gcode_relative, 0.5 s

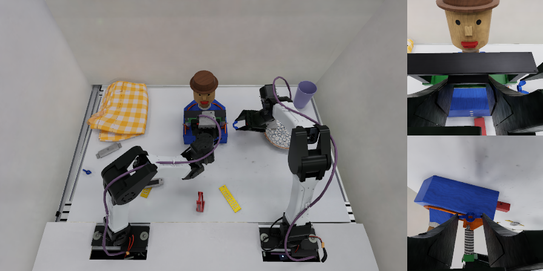R 447 -150 83, 24 41 -88, -96 -5 -29, 39. L 407 -2 178, 100 3 3, 3 -100 0, 51. Camera -139 -17 935, 53 2 -85, 1 -100 -2

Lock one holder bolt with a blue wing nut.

T1 G91 G1 X-0.2 Y-1.4 Z-0.6 A-0.3 B-0.3 C-0.3 S0.0
T2 G91 G1 X0.0 Y0.0 Z0.0 A0.0 B0.0 C0.0 S10.6
